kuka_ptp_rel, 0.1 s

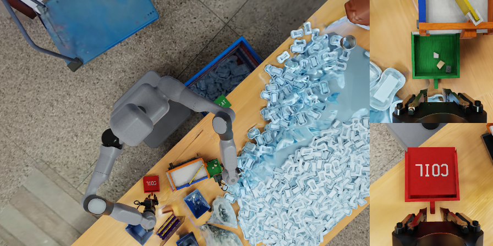R joints -122 -32 63 87 14 37 -62, 412 -364 28, -18 15 -97, 63 78 0, 25. L joints -49 -75 103 -65 -41 12 66, 595 115 70, 0 0 -100, -93 36 0, 27. Camera 153 167 2011, 3 -2 -100, 69 72 1

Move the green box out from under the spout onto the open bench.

R: PTP_REL {A1 -0.11, A2 -0.08, A3 0.02, A4 -0.06, A5 0.14, A6 -0.24, A7 -0.13}
R: GRIP(0.0)
L: GRIP(26.5)
